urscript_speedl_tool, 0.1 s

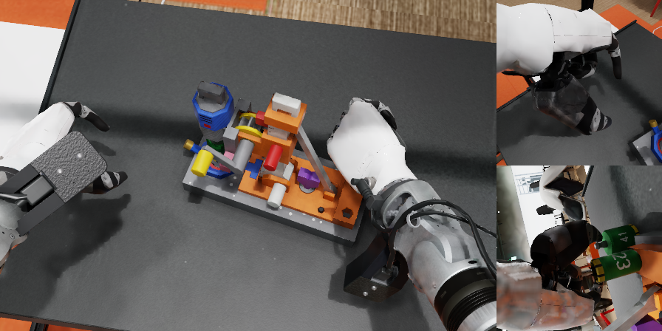R 162 703 342, 44 72 54, -80 3 60, 30, tips 11 81 183, 0 126 183, -11 82 116, -28 85 117, -46 87 119. L -157 638 300, 55 81 23, 39 -1 -92, 59, tips 6 -66 187, -4 -142 183, -16 -84 118, -33 -83 117, -51 -87 118. Camera 765, 0 91 41, 100 0 0

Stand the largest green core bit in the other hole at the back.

speedl(in_tool([0.000, 0.000, 0.000, 0.00, 0.00, 0.00]), a=5) # right
rq_move(183) # right
set_thumb([0.000, 0.000, 0.000]) # right
set_index([0.000, 0.000, 0.000]) # right
set_middle([0.000, 0.000, 0.000]) # right
set_ring([0.000, 0.000, 0.000]) # right
set_little([0.000, 0.000, 0.000]) # right
speedl(in_tool([0.000, 0.000, 0.000, 0.00, 0.00, 0.00]), a=5) # left
rq_move(92) # left
set_thumb([0.000, 0.000, 0.000]) # left
set_index([0.000, 0.000, 0.000]) # left
set_middle([0.000, 0.000, 0.000]) # left
set_ring([0.000, 0.000, 0.000]) # left
set_little([0.000, 0.000, 0.000]) # left
